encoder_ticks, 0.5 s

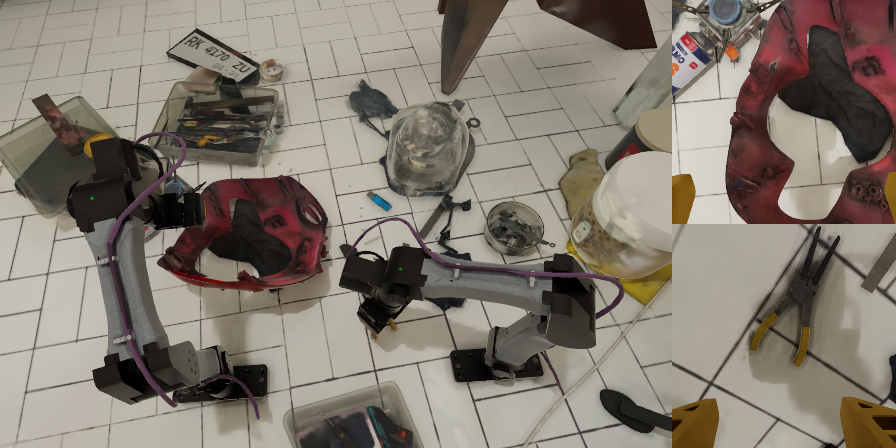R joints 69 87 69 -67 4 27, 110 -55 129, 9 5 -99, 67 -75 3, 59. L joints 13 77 97 -83 5 10, 274 359 310, 46 1 -89, 3 -100 0, 93. Camera -164 49 984, 50 -2 -87, -7 -100 -2
2834,3040,2829,1289,2093,2355,59,2195,2921,3147,1107,2107,2162,93

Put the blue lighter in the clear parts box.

2673,3062,2832,1358,2073,2172,59,2195,2921,3147,1107,2107,2162,93
